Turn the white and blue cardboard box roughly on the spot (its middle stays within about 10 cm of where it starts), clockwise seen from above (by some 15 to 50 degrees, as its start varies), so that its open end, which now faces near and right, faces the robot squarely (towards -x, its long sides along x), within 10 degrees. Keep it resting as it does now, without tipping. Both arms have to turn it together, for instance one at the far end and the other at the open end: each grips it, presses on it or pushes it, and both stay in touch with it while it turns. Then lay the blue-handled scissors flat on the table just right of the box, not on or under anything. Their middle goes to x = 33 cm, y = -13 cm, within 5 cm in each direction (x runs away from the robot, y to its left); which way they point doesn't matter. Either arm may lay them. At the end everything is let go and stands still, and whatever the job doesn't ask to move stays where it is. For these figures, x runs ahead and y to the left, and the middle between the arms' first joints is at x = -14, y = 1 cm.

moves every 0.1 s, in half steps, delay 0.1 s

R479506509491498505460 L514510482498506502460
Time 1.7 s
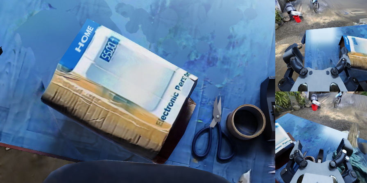C574 R584680323478529593597498524121e575705205 L417677333533528590594499466120e422701214

R458510516479496511460 L525518464496510503460
R440510522474494514460 L533528449495514505460
R435510527474492514460 L537532443495516505460
R450506521481494511460e537486531 L527526458494510503460
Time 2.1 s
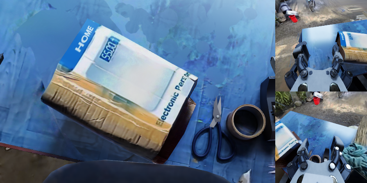C574 R576683325473541587596510525071e577704211 L423680326539531587591500459071e422701208

R452508521481496511460e546480530 L527526458494510503460
R446520519473494512460 L538528451494514503460
R454514516479494509465 L529526460494512503466e485486450
R454512520479496509481e535478538 L531526460496512503482e479482446
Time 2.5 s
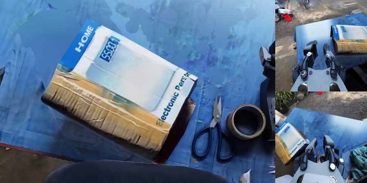C574 R565686329465552578594523526011e583701219 L429685317546535582587500451010e423700199

R446522521473496512500e542472543 L536532451495514505500
R458520516479496507500 L531528460495512505500
R458522516479496509500 L531526460495512505500
R448528519474496514500e518474546 L540530452495514505500e481474448
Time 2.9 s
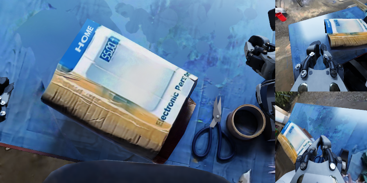C574 R556690332460561568591534523000e588697227 L435690309551539577583501444000e420697190

R456520516479496511500e529472534 L531526461496512503500e473472451
R464526515479496507500 L531532460494512503500
R452534517471496512500 L538536454493514505500
R457526514477498511500e507478537 L533528463494512503500e475472463
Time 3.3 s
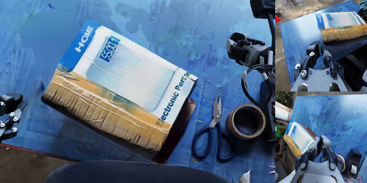C574 R547695335453568556587545519000e590693235 L441696301557542571577502437000e418692182

R457526514479498509500e513472535 L533528463496512503500e465468464
R459538514473498508500 L538540454495516505500
R463532511477498507500 L535532461494512503500
R459530512477498509500 L534530467494512503500e469472478
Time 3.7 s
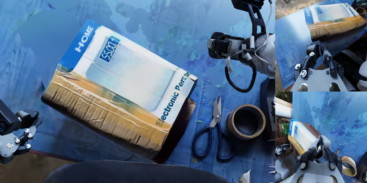C574 R538701338447573542583554511000e589689243 L448702294562546564571502430000e414687175

R453540512471498512500e495472541 L541536462494514503500e457466480
R461532509477498511500e507470533 L534536465495514505500
R473538510476498505500 L534538467494512503500
R463544511471498510500 L540544466494514503500e465480497
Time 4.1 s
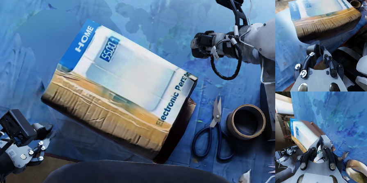C574 R530708340440575529579562503000e587686249 L455708288566549557565502424000e409683172

R463536507477498509500 L537536473494512501500e452474502
R471530506481498507500e492474531 L531536476495512505500
R473530506481498507500e496468533 L528534482495510505500
R481532507480498503500 L528530486496510501500e466492519
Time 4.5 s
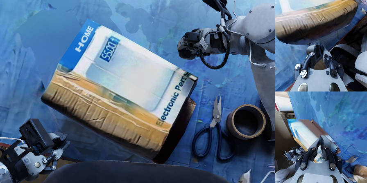C574 R523715341435574515574567493000e582682256 L462715283569552551559500419000e404680173

R481524507484498504500 L523526489498508502500e459488522
R484514504490500503500 L513520490498506502500
R488512502492500503500e502482514 L511514494498506500500
R488512502492500503500e504478516 L510514499
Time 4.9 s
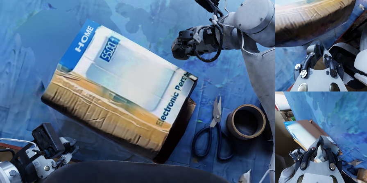C574 R519719342432573507572568487000e579679261 L465720281571553546555499417000e399679175

R498516502494500499500 L510514499498504502500e478498519
R498512502494500501500 L510512499e474496520
R490510501494498501500 L510512499498504502500
R490510501494498501500 L510512499
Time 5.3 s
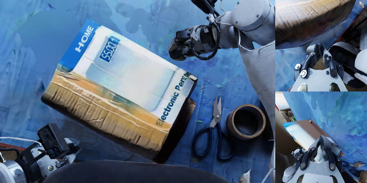C574 R518722342432573504572568484000e579676263 L467722281571554544553499415000e396679178

R490508501494500503500e498482514 L508510501500504500500
R496504501e505486509 L504506499e489498510
R506504501 Le489496508
R504502503
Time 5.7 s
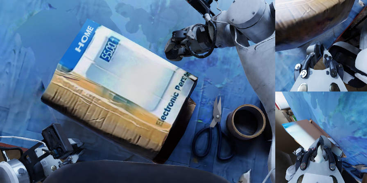C574 R516723342430572501571569482000e578674265 L469724280572555543552499414000e395679180

R502500502
hold
hold
hold
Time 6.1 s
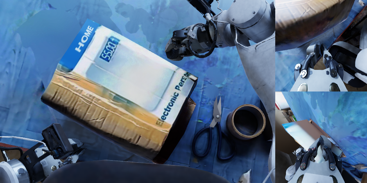C574 R516723342431572501571568483000e578674265 L469724280572555543551499414000e395679180

hold
R496502488 L509500519
R489502477 L519500536
R486502474 L522496541
R487500476 L521496539
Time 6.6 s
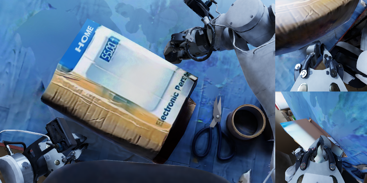C574 R515723340431572502571568482000e579675263 L470724283572555542551499414000e395682183

R491498479e523500489 L516498530
R491500481e523496493 L511498523
R498502486 L508498513
R490500485 L508496511
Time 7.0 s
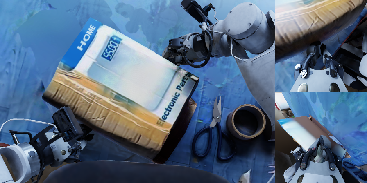C574 R514723337431573503571568482000e584676261 L473724289572555542551499414000e396686190

R493500479500496500500 L496496515500502500500
R496500472502496502500 L487496520500504498500
R498502458504498501500 L473496536502508500500
R499502448504500503500 L464496545502510500500
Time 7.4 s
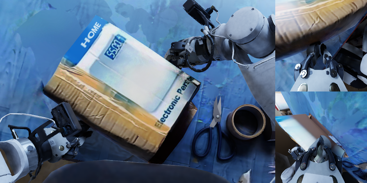C574 R516723335432574505572567483000e587677258 L472725291573555539549498413000e395686193

R496502440506500503500e546514451 L461496554502510500500e458486566
R492502439506500501500e542512452 L467494553502512500500e455480571
R490502439506498499500 L476496550502514500500
R486500441506498501500 L481496551502514500500
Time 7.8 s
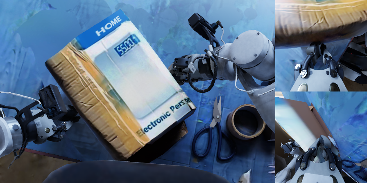C574 R517724326433574511572568485000e596680248 L464725301576556534542498409000e388684205

R482500444506498503500 L487494552502512500500e475482572
R481500448506500501500 L490494548502512498500e473474568
R483498462 L498496529502510498500
R484498468502498502500 L503496522502508500500
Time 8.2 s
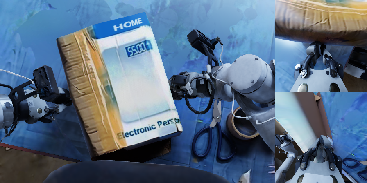C574 R516724317434573516572568487000e600682240 L460725310578556528535499406000e384681218

R487496476504500501500 L505496522500508498500e487482540
R484498474 L505496524500508498500e484474543
R485496476502498502500 L504496516500506500500
R487496482 L508496511502506498500
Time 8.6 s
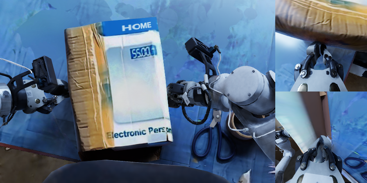C574 R515724313435573518573568488000e601683237 L459725315579556526532499405000e382678225

R488496483502498502500 L509496509500506498500
R490496485504500501500 L512496511e488478530
R490496485 L512494511500506498500e484472532
R488496485 L509498505500508498500
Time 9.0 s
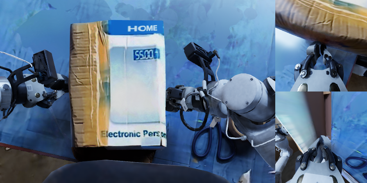C574 R514725310435573520573568489000e602684235 L459725318579556524530499405000e381676229

R491496493 L510496501
R494496497 L512498496e497494504
R494496497 L511496494e496494503
R494496497 L509496493
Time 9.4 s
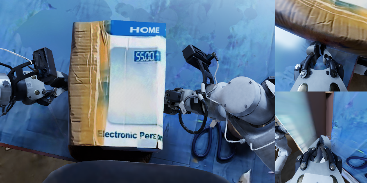C574 R513725309435573520573568489000e602684234 L459725319580556523528499404000e380674232

R494496497 L509496495
R494496499 L511496494
R494496499 L511496494
R494496499 L511496492
R512496498 L491496493
R530496498 L473496494
R544496498493506493500 L455498498
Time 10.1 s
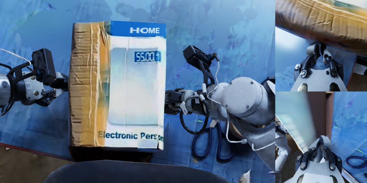C574 R514724309434573519572568490000e603684234 L458724319581555522527498404000e379673232

R544498498486510486500 L449498499e471458498
R540494499483510482500 L443486494500500502540e461442495
R542496498483512480500 L434474489501500504540
R532494500490508485500 L452476490500500502540
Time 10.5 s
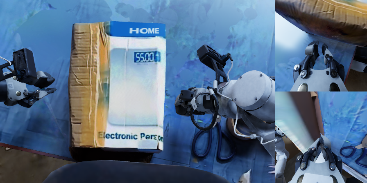C574 R523725308444581515578559477000e606680235 L448722318581555522527498404019e374665231

R532496498490508485540 L462466485500500500540
R537500493485510480540 L463454479500502500540e468432486
R530498496490508483540 L466460484500502502540e473434492
R534498497491506479522 L476470487500500502540
